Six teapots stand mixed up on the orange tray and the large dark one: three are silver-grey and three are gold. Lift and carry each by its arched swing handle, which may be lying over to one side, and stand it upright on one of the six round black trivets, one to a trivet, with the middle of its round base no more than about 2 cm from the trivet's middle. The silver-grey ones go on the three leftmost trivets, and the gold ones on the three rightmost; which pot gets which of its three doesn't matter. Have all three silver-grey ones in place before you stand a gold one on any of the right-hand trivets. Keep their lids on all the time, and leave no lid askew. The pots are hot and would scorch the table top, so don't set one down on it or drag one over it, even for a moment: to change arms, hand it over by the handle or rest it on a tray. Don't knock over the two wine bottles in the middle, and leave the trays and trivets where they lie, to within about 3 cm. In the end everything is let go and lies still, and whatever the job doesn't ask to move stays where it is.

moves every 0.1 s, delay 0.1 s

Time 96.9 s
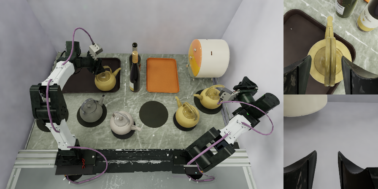C559 R627659369491509599500400509034 L452689412569551552561498421050

L510512499
L509509498
L508507497
L508508496
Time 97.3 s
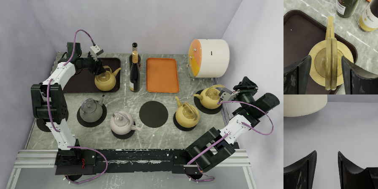C559 R627659369491509599500400509034 L453691413569551552561499420050

L507507496
L505503498500501500460
L501500500500500500460
L500499501500500500460
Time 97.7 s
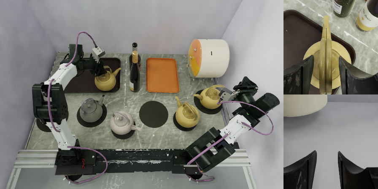C559 R627659369491509599500400509034 L455693411570551550559499419018

L499499500500500500483
L499499500500500500483
L499499500500500500483
L498492501
L498484501
L496470500
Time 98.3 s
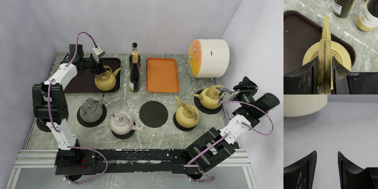C559 R627659369491509599500400509034 L455693411570551550559499419018

L495455499
L491442499
L487433498504500499490
L488446498505500499490
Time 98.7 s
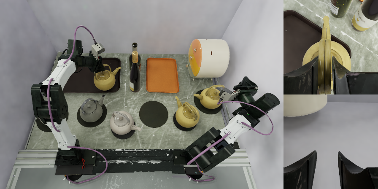C559 R627659369491509599500400509034 L454684411570553548559496419018

L490461496504500499490
L495474495503500499490
L499477495504501498490
L499474499506501498490
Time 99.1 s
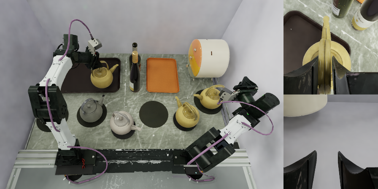C559 R627659369491509599500400509034 L452681410569555547559494420018

L499472501507501498490
L499473501507501498490
L499474501507501498490
L499479500506500499490
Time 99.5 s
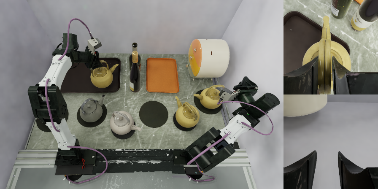C559 R627659369491509599500400509034 L452678410570553548559496419018

L500485500504500499490
L501492500
L501499502
L500504502
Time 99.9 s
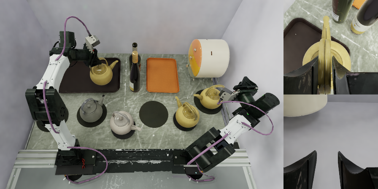C559 R627659369491509599500400509034 L452673409571550550558498419018

L499505502
L500505502
L499505502
L499504502
L500504502
L499504502
L499505502
L499505501
L500505501
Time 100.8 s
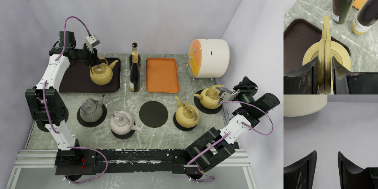C559 R627659369491509599500400509034 L452673410571550550558499419018

L500505500
L500505500
L500505500
L501500493
L502494485
L504486474
L506476464
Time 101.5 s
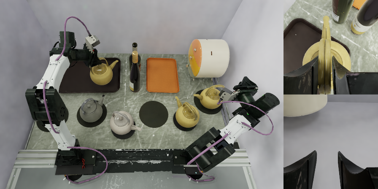C559 R627659369491509599500400509034 L452675409571551549559497419018

L509461451
L511452443
L516452438
L521458435
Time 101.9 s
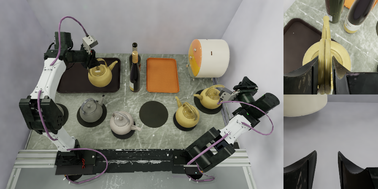C559 R627659369491509599500400509034 L453661397570548552559501419018

L523470439496500501490
L522480445494499502490
L518486453493498502490
L520489459494497502490
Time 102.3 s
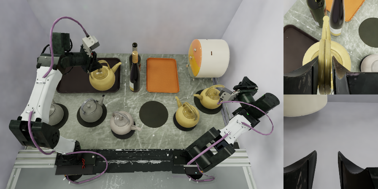C559 R627659369491509599500400509034 L461650381572547551557501418018

L522489462495497502490
L522488466497496502490
L528490469498496502490
L531493474498495502490
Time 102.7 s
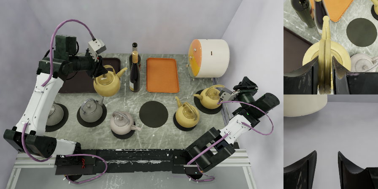C559 R627659369491509599500400509034 L470646371572549549556499417018

L526497482498494502490
L528501488499493502490
L529502494501491502490
L532502497502491502490
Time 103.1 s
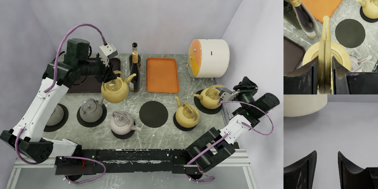C559 R627659369491509599500400509034 L480647364571553546556497417018

L538503498503492500490
L538505502504490499490
L538510507504489500490
L539515509504488500490
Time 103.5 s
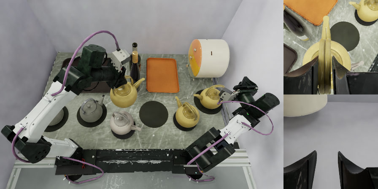C559 R627659369491509599500400509034 L493649359571553547557497418018

L540517512504488500490
L538516513505488499490
L538516513505488499490
L538517513506488498490
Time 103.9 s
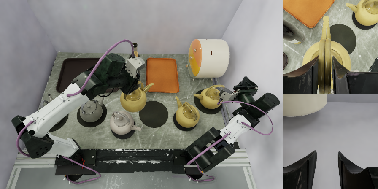C559 R627659369491509599500400509034 L505657357568556549560497420018

L537516513506488498490
L536520513506488497490
L535521513506487497490
L534521513506488497490
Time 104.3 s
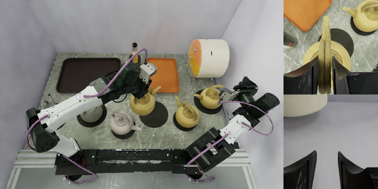C559 R627659369491509599500400509034 L516666357565556552564498423018

L532523512506488497490
L529523512506489497490
L524521511506489497490
L518518511506490497490
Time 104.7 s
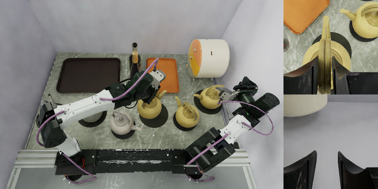C559 R627659369491509599500400509034 L525676357562557555567498426018

L514514511507491496490
L510510511507492496490
L508507510507493497490
L507502509506494497490
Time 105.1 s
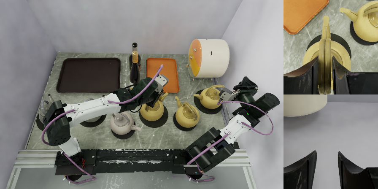C559 R627659369491509599500400509034 L528683358560556557569498428018

L506501508506494498490
L505502508506494498490
L503504507506494498490
L502506507505495499490
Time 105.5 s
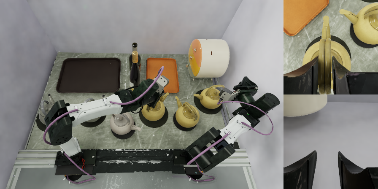C559 R627659369491509599500400509034 L529684358561555558570498428018

L502507507505495499490
L503502507505495499490
L503499507505495498490
L502496507505495499490
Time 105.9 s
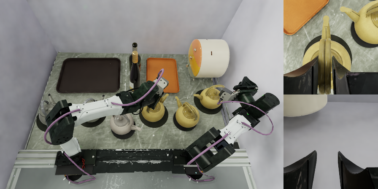C559 R627659369491509599500400509034 L529687358560555558570498428018

L501495506505495499490
L501496506505495499490
L501496506505495499490
L501496506505495499490
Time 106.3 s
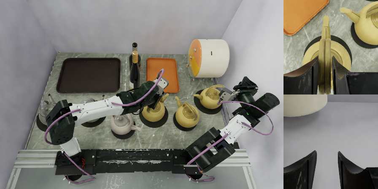C559 R627659369491509599500400509034 L530687359560554559571499429018

L500498505504496500490
L499499504502497500490
L498500503
L498501502
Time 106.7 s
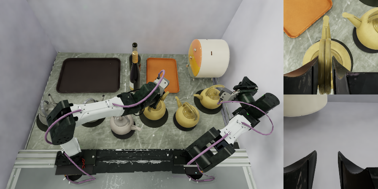C559 R627659369491509599500400509034 L530686360559551563573500432018

hold
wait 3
L502506498
L504512497
L505517497
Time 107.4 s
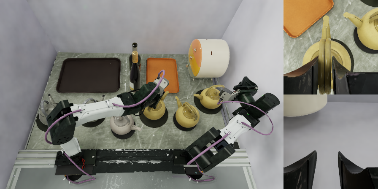C559 R627659369491509599500400509034 L530687360558551563573501432018

L504520498
L504516498
L504511499
L505505498
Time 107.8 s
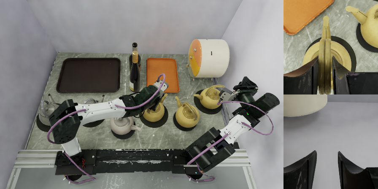C559 R627659369491509599500400509034 L530692360557552563574501432018

L504505497
L503505496500501500533
L503505496500501500533
L503505496499501501530
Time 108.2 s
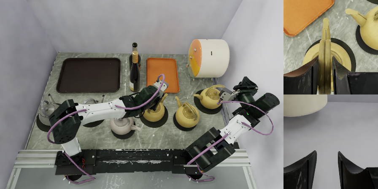C559 R627659369491509599500400509034 L531690361559548565574499432047

L498512494498501504500
L495515494497501506500
L494515495497501506500
L494515496497501506500
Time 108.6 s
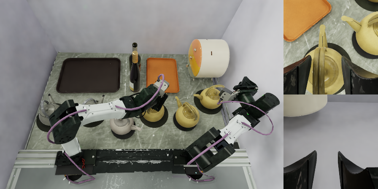C559 R627659369491509599500400509034 L532690360561547564573499432050

L492502494497501505500
L491488493497501504500
L488467488498501503500
L486445484
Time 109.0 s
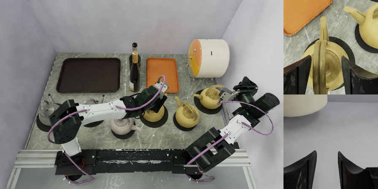C559 R627659369491509599500400509034 L529694359556555562573502432050

L487432483502501496500
L485430483503500494500
L487449489503499495500
L490469495501498497500
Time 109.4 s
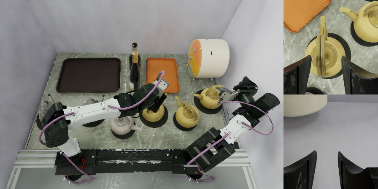C559 R627659369491509599500400509034 L527679354559552562572501431050

L494483499
L496485500
L498482501502499497500
L499481502502499496500
